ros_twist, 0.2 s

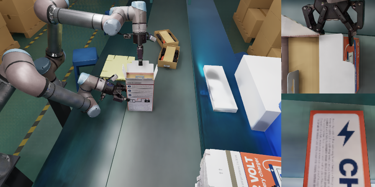R 607 210 111, 90 8 -42, -9 100 0, 69. L 669 282 320, 10 -39 -91, -10 91 -40, 55. Camera 789 -594 961, -10 70 -71, 99 14 0

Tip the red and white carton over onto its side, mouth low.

right_twist: {linear: {x: 0.000, y: 0.000, z: 0.000}, angular: {x: 0.00, y: 0.00, z: 0.00}}
right_gripper: {position: 0.029}
left_twist: {linear: {x: -0.001, y: -0.003, z: -0.003}, angular: {x: 0.00, y: 0.00, z: 0.00}}
left_gripper: {position: 0.055}
